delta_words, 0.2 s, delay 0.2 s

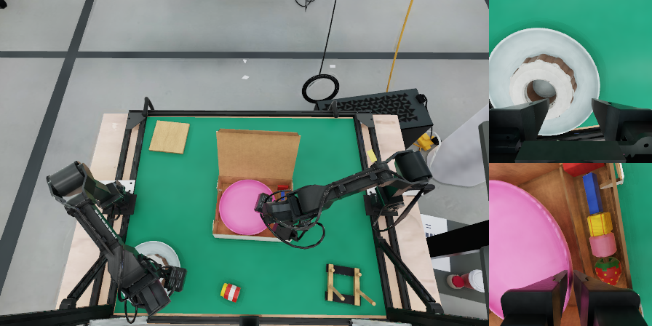R 95 954 232, -31 94 13, 90 34 -29, 5. L -265 932 41, 0 100 0, 98 0 -18, 58. Camera 1012, -1 91 40, 100 1 0

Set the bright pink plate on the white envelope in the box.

R down 7 near 1 tipaway 0 close 5 L right 0 close 1
